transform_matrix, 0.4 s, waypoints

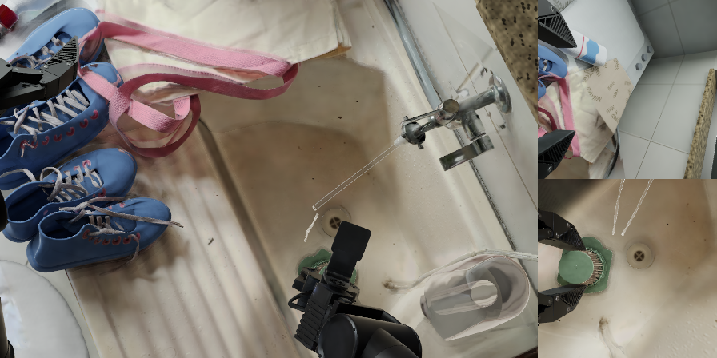R 261 -70 60, 24 -6 -97, -22 -97 0, 48. L 476 331 545, 77 -24 -60, -29 -96 1, 103. Camera 166 17 1438, 18 3 -98, 15 -99 0
right matrix: 0.944 -0.224 0.243 0.261 -0.216 -0.974 -0.060 -0.070 0.251 0.004 -0.968 0.060; gripper: 0.048
left matrix: 0.573 -0.290 0.766 0.476 -0.169 -0.957 -0.237 0.331 0.802 0.006 -0.598 0.545; gripper: 0.103

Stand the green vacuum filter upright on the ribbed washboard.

right matrix: 0.948 -0.231 0.218 0.249 -0.234 -0.972 -0.014 -0.060 0.215 -0.038 -0.976 0.204; gripper: 0.032
